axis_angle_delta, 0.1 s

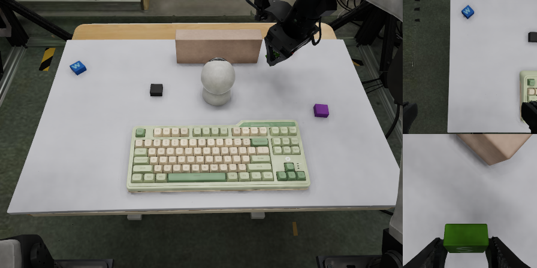R 466 -158 88, 16 16 -97, 66 -75 -1, 29. L 275 336 306, 49 1 -87, 1 -100 -1, 81. Camera -47 36 550, 54 -2 -84, -2 -100 1

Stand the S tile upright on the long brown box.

right position: 2.8 4.5 4.1; rotation: 0.50 -0.66 -0.57 19.3; gripper: 1.9
left position: 0.0 0.0 0.0
